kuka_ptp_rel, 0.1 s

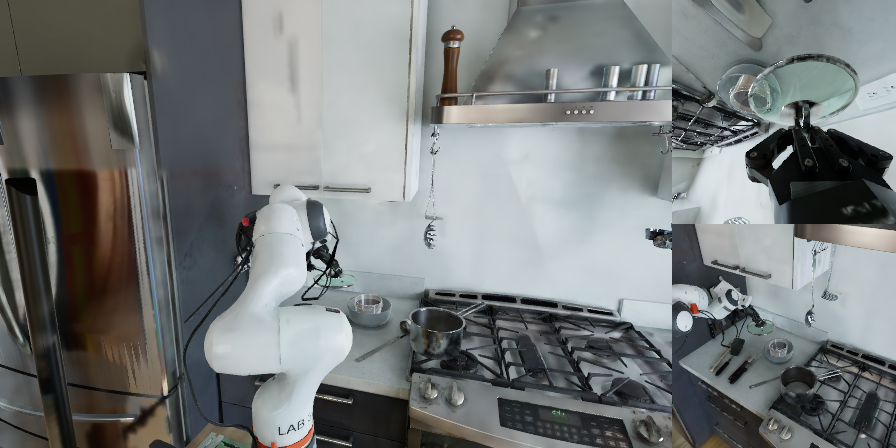R joints 30 50 -13 -70 -34 135 82, 818 205 182, 49 -38 -78, 61 79 0, 13. Camera -510 -303 713, 91 35 -23, 36 -93 0

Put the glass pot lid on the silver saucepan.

PTP_REL {A1 0.12, A2 -0.92, A3 -0.59, A4 -1.62, A5 -0.25, A6 0.63, A7 0.44}
GRIP(0.0)
